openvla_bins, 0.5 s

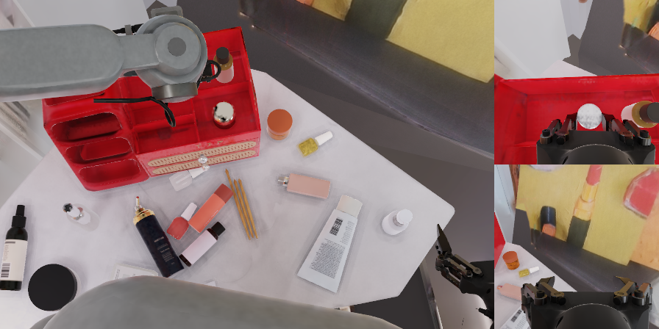R 333 92 873, -6 -65 76, 100 -8 0, 89. L -107 -153 1010, -6 -8 100, 99 -17 4, 37. Camera 1107, 0 -26 -97

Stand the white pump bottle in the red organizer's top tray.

128 128 128 128 128 128 255 128 127 127 128 128 128 146
